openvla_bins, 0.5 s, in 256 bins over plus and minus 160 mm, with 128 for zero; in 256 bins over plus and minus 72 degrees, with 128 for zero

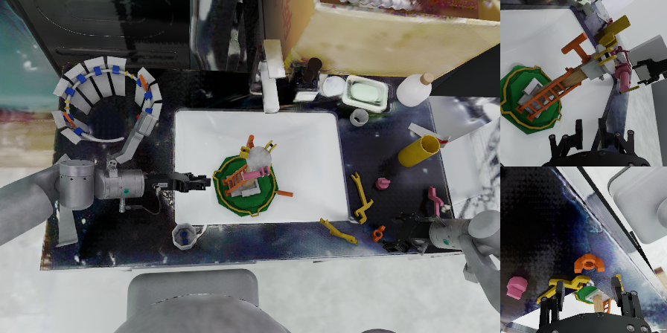R 328 151 872, -36 13 92, -54 77 -32, 59. L -107 32 841, 86 -1 50, 49 22 -84, 20. Camera 881, 15 -30 -94

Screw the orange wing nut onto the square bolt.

126 130 134 128 128 128 213 128 128 128 128 128 128 75
